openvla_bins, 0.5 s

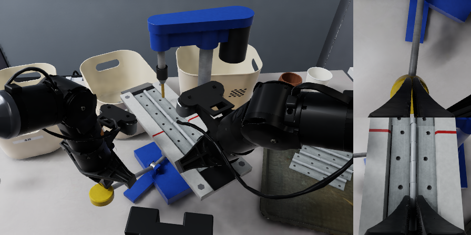R 52 64 530, -28 31 91, 85 -37 39, 7. L -136 123 568, 7 66 75, 84 37 -40, 0. Camera 597, 0 -74 -68

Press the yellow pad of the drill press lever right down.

99 98 160 128 128 128 0 128 128 128 128 128 128 0
